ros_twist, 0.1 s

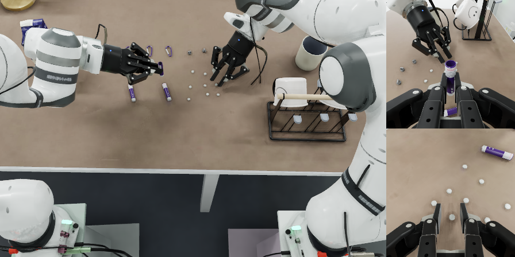R 452 -104 28, -57 50 -65, 68 73 -3, 29. L 422 76 133, 6 -91 -41, -100 -6 0, 12. Camera -146 -27 998, 40 0 -91, 2 -100 1

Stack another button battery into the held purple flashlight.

right_twist: {linear: {x: 0.001, y: -0.002, z: 0.006}, angular: {x: -0.02, y: 0.03, z: -0.01}}
right_gripper: {position: 0.029}
left_twist: {linear: {x: 0.000, y: 0.000, z: 0.000}, angular: {x: 0.00, y: 0.00, z: 0.00}}
left_gripper: {position: 0.000}
